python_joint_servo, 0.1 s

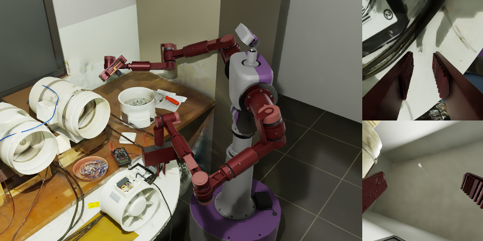R joints -23 69 52 -35 -14 -98 -47, 649 -187 396, -20 82 53, -75 -48 46, 92. L joints 19 66 -14 -100 -75 100 3, 454 214 12, -1 1 -100, -97 -26 1, 22. Camera 503 1560 1235, -9 -82 -56, -99 11 0
right.servo_j([-0.403, 1.205, 0.911, -0.612, -0.252, -1.708, -0.829])
right.gripper.move(0.092)
left.servo_j([0.324, 1.154, -0.253, -1.739, -1.303, 1.738, 0.044])
left.gripper.move(0.022)

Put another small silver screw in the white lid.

left.servo_j([0.349, 1.150, -0.232, -1.740, -1.277, 1.713, 0.043])
